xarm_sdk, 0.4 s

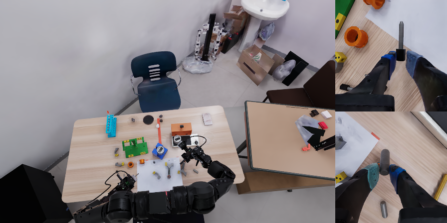R 280 -160 64, 20 26 -94, 62 -78 -8, 13. L 180 189 46, 56 -41 -72, -77 -57 -28, 12. Camera -42 -37 1251, 50 -3 -87, -11 -99 -2
right.set_servo_cartesian([280.2, -160.5, 64.2, -175.0, -18.5, 37.0])
right.set_gripper_position(113)
left.set_servo_cartesian([179.6, 189.4, 46.4, -159.1, -39.2, -67.3])
left.set_gripper_position(106)

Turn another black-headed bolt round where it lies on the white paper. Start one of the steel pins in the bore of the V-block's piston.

right.set_servo_cartesian([279.1, -136.4, 62.0, -173.7, -35.4, 39.4])
right.set_gripper_position(0)
left.set_servo_cartesian([185.5, 190.4, 44.5, -148.8, -39.7, -88.1])
left.set_gripper_position(0)
